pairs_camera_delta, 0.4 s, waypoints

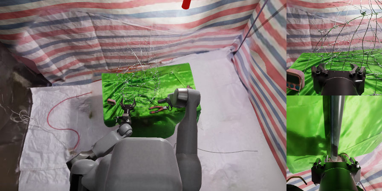R 373 -17 1352, 55 -16 82, -31 -95 2, 47. L -120 15 1283, 3 -79 61, 100 3 -1, 86. Camera 1264, 0 -38 -92

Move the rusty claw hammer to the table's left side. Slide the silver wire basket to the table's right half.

R: position x=+1 y=+1 z=+2 rotation rx=-0.1 ry=-0.2 rz=+0.3 grip=-47 | L: position x=-2 y=-3 z=+1 rotation rx=+0.0 ry=+0.0 rz=+0.1 grip=-70
